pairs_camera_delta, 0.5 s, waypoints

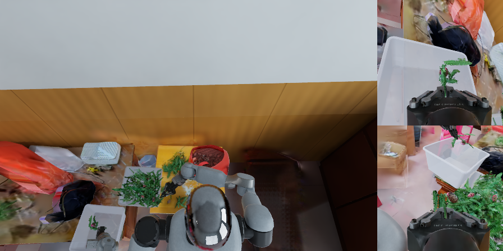R -187 492 1389, -64 69 34, -59 -73 35, 6. L -579 662 1298, -53 8 85, 14 -97 18, 5. Camera 1658, -3 -56 -83

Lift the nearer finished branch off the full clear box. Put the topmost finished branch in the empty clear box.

R: position x=+0 y=+0 z=-1 grip=-6 | L: position x=-52 y=+49 z=+57 rotation rx=+0.0 ry=-2.0 rz=-3.5 grip=-5
